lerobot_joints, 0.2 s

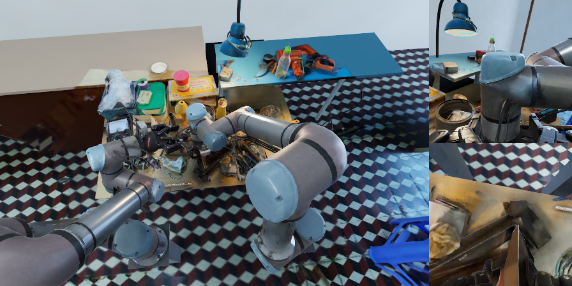R joints 118 -75 113 -120 -88 17, 357 51 55, -14 -3 -99, -20 98 0, 45. L joints 67 -106 152 -203 -127 184, 349 122 300, 45 -84 -32, -84 -51 17, 64. Camera -118 30 1006, 50 -3 -86, -8 -100 -1
{"right_j1.pos": 117.9, "right_j2.pos": -75.2, "right_j3.pos": 113.1, "right_j4.pos": -119.7, "right_j5.pos": -87.6, "right_j6.pos": 16.6, "right_grip.pos": 52, "left_j1.pos": 66.9, "left_j2.pos": -106.4, "left_j3.pos": 151.8, "left_j4.pos": -203.2, "left_j5.pos": -126.8, "left_j6.pos": 184.4, "left_grip.pos": 73}

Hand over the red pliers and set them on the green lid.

{"right_j1.pos": 117.9, "right_j2.pos": -75.2, "right_j3.pos": 113.2, "right_j4.pos": -119.8, "right_j5.pos": -87.6, "right_j6.pos": 16.6, "right_grip.pos": 48, "left_j1.pos": 66.9, "left_j2.pos": -106.4, "left_j3.pos": 151.8, "left_j4.pos": -203.2, "left_j5.pos": -126.8, "left_j6.pos": 184.4, "left_grip.pos": 73}
